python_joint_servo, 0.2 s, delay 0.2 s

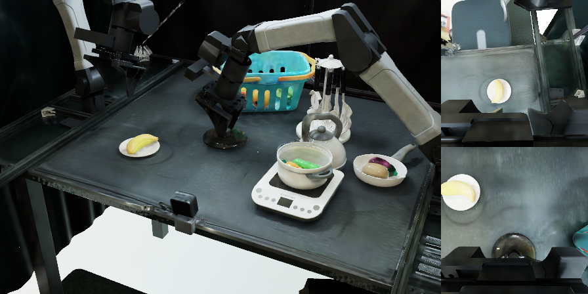R joints -10 138 121 -50 0 0, 16 61 29, 2 39 -92, 100 -3 0, 51. L joints -10 69 62 -78 25 77, -91 294 137, -42 7 -91, 13 99 2, 58. Camera -1070 -435 656, 79 37 -49, 42 -91 -1
right.servo_j([-0.171, 2.402, 2.108, -0.867, 0.002, 0.004])
right.gripper.move(0.051)
left.servo_j([-0.166, 1.212, 1.082, -1.359, 0.429, 1.344])
left.gripper.move(0.058)

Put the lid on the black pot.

right.servo_j([-0.171, 2.402, 2.109, -0.869, 0.003, 0.005])
right.gripper.move(0.010)
